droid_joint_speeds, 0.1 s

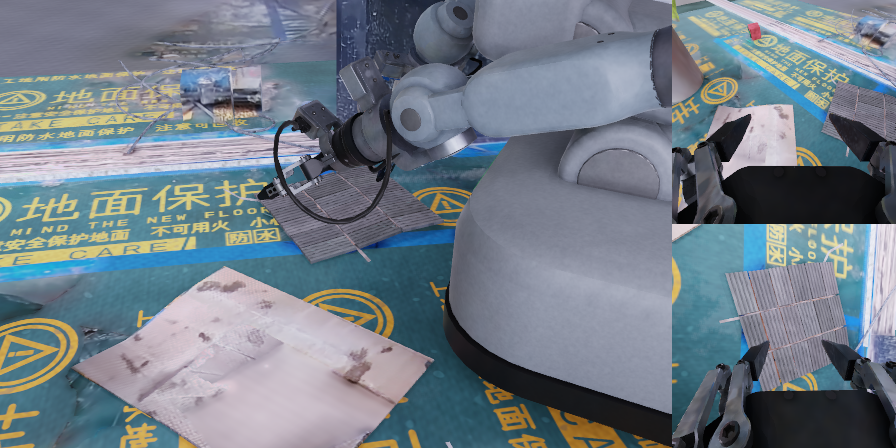R joints -35 50 -62 114 80 -41 72, 279 -110 134, 41 -7 -91, 60 -73 33, 74. L joints 115 -73 -29 -124 -11 15 -1, 295 205 234, 79 -14 -59, -17 -99 1, 101. Camera -155 941 674, 38 -77 -51, -90 -44 0

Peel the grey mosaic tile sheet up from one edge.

[0.39, 0.45, -0.55, -0.34, 0.68, -0.01, 0.30, 0.34, 0.00, 0.00, 0.00, 0.00, 0.00, 0.00, 0.00, 0.00]
